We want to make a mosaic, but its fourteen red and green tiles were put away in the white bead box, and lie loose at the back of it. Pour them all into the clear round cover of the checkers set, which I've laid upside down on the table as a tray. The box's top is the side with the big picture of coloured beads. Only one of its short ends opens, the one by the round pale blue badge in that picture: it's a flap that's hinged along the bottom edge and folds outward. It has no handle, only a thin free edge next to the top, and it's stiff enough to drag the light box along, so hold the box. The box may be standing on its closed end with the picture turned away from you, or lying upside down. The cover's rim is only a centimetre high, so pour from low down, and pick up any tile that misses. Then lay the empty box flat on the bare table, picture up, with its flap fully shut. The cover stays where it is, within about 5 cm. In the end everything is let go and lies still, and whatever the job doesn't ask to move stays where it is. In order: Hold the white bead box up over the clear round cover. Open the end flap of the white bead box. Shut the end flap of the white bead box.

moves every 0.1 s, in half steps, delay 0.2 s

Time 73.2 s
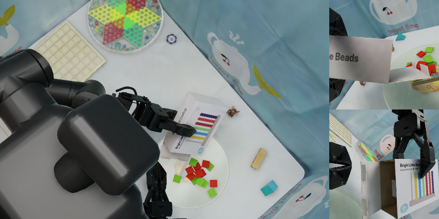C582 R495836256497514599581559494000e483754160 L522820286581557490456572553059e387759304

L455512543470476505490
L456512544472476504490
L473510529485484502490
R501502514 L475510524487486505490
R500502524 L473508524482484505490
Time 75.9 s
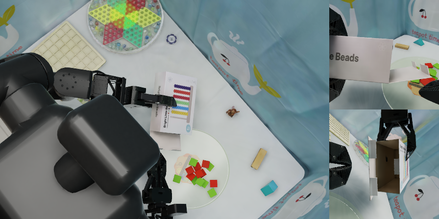C582 R496838267497514599581559494000e487757163 L508823301581559494442581506059e376752301

R531466504
R528462496
R527462500
R527462509
R525464520
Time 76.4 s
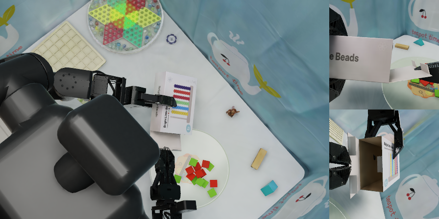C582 R503830270497515599581559494000e491754158 L508823301581558494442581506059e376752301

R522468529
R515476531
R514482529
R508488524
R505492521
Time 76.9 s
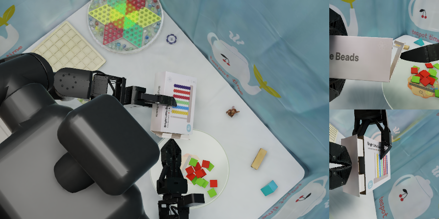C582 R508824276497515599581559494000e494753156 L508823301581558495442581506058e376752301

R500496508
R499494501
R495494490 L498500496
R495496482 L498500496
R496500480
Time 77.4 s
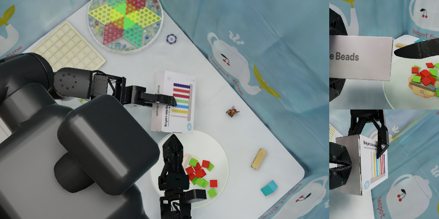C582 R508823277497514599581559494000e495753156 L508823301581559495442581507058e376752301

R501502482
R501504482 L502498504
R499504480
R499504486
R500502489
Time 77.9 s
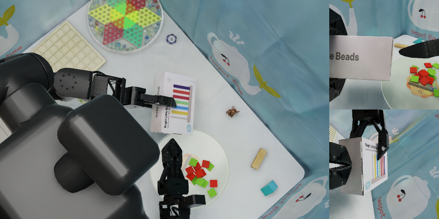C582 R507823273497514599581559494000e495752155 L508823300581559494442581506058e376752301

R501500490
R500500492
R501500496
hold
hold
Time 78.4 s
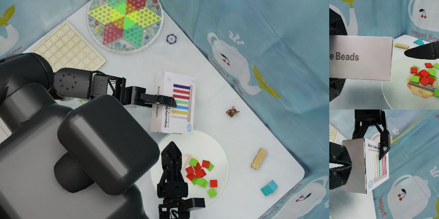C582 R507824272497514599581559494000e494751154 L508823301581559494442581506058e377752303

R500498489500502500514 L499510507500506503490
R499494480500502500506 L498520514500512503490
R498492476501500501511 L493540534500522503490
R499488475500500500507 L492556544499530504490
R499494483500500500506 L496540543503520503490
R498492493500500500523 L499538540501520501490
R500492497500500500521 L493552531497530503490
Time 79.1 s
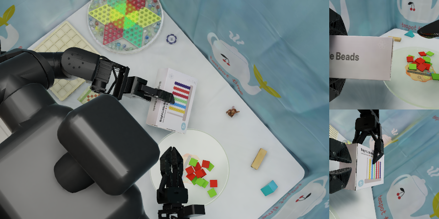C582 R507822267497514599581559494012e494749151 L507831308577560480442580516058e382752315

R500492497500500500516 L495546544502522504490
R500494500500500500528 L502548540502516504490
R500490500500500500523 L497562524497520503490
R500492500500500500517 L499542521500512503490
R500494500500500500527 L503532514
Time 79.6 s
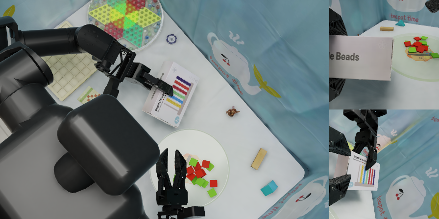C582 R507820267498513599581559494048e495747150 L505844314570561463445579526058e393754325

R500492500500500500523 L500540497500502500490
R501490499500500500533 L497540494
R501490499500500500523 L500526497
R500494500500500500518 L500516497
R500496500500500500510 L497512494
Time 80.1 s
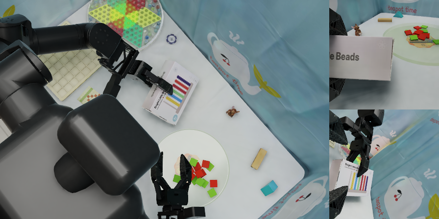C582 R507818266498513599581559494085e495746149 L505851316569562463445579528058e400757327

L495508493
L495506493
L495506493
L495506493
L495506493
